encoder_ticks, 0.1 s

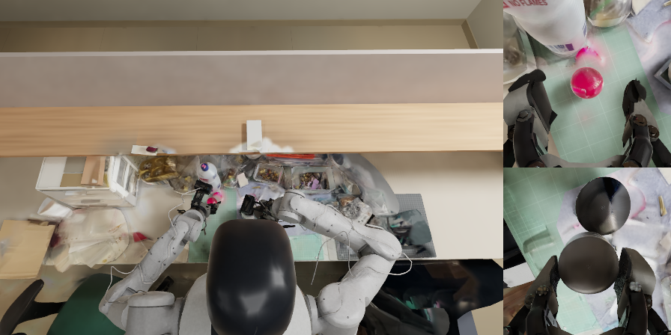R joints -26 -43 20 -117 -24 -6 72, 353 -63 167, 13 41 -90, 95 -31 0, 62. L joints 78 -54 -58 -117 59 19 -55, 427 157 112, 64 -24 -73, -35 -94 0, 75. Camera 66 -11 1343, 39 -1 -92, -2 -100 1
1751,1557,2272,717,1778,1983,2862,62,2934,1429,1383,720,2720,2269,1428,75

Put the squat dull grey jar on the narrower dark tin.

1771,1547,2255,730,1785,1990,2854,45,2934,1429,1383,720,2720,2269,1428,74
